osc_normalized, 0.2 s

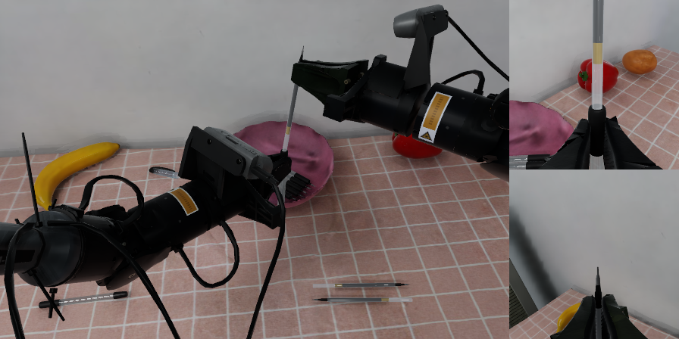R 430 -19 292, 60 80 -1, 76 -57 -32, 4. L 401 16 180, 64 -74 -19, -74 -66 8, 9. Camera 22 23 557, 70 4 -71, -1 -100 -7

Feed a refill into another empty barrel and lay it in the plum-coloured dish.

[-0.049, 0.047, -0.098, -0.094, -0.066, 0.022, 1.00, 0.000, 0.000, 0.019, -0.014, -0.008, 0.000, 0.90]
